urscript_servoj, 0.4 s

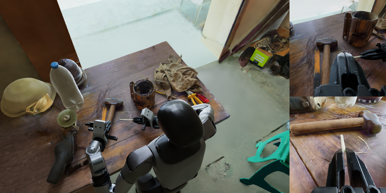R joints -46 -40 74 -21 57 6 -30, 263 55 51, 61 72 -33, 76 -64 0, 5. L joints 9 48 47 -41 -56 53 -40, 242 183 163, 74 -61 -29, -63 -78 2, 0. Camera -216 217 973, 52 -24 -82, -42 -91 0
servoj([-0.8115, -0.7058, 1.2908, -0.3673, 0.9919, 0.1129, -0.5303]) # right
rq_move(239) # right
servoj([0.1620, 0.8367, 0.8150, -0.7208, -0.9763, 0.9324, -0.7008]) # left
rq_move(255) # left

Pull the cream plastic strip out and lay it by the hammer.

servoj([-0.7748, -0.6628, 1.2964, -0.3211, 0.9300, 0.0796, -0.5158]) # right
rq_move(255) # right
servoj([0.2198, 0.8311, 0.8894, -0.7007, -0.9561, 0.9047, -0.7663]) # left
